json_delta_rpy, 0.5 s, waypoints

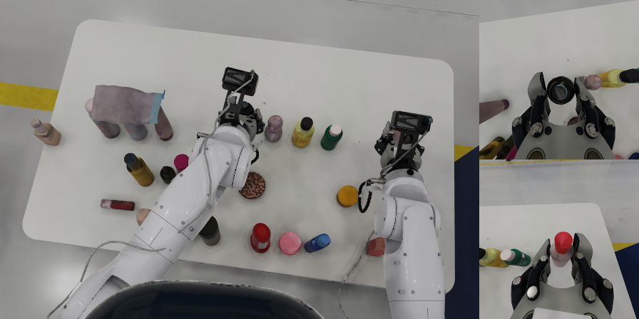R 593 -331 137, 91 -10 -40, -10 -99 0, 37. L 621 -2 122, 72 -16 -67, -21 -98 1, 48. Camera 207 -14 1067, 30 2 -95, 6 -100 0

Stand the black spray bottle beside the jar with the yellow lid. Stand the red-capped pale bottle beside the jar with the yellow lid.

{"right": {"position": {"x": -30.4, "y": 5.3, "z": -3.0}, "rotation": {"roll": 0.1, "pitch": 0.0, "yaw": 4.0}, "grip": 0.01}, "left": {"position": {"x": -47.0, "y": -33.1, "z": 0.4}, "rotation": {"roll": 0.6, "pitch": 0.3, "yaw": -11.8}, "grip": 0.04}}
